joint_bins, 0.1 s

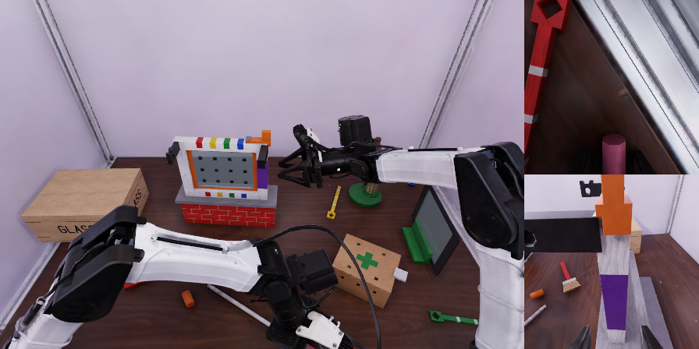R joints 24 116 83 8 -60 -22, 413 -57 208, 6 97 -22, 100 -7 0, 40. L joints -75 132 101 -44 16 46, 88 -91 14, -19 -31 -93, -84 54 0, 35. Camera -158 -20 663, 77 2 -64, 2 -100 -1

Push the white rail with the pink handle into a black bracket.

128 128 128 128 128 128 107 128 128 128 128 128 129 81
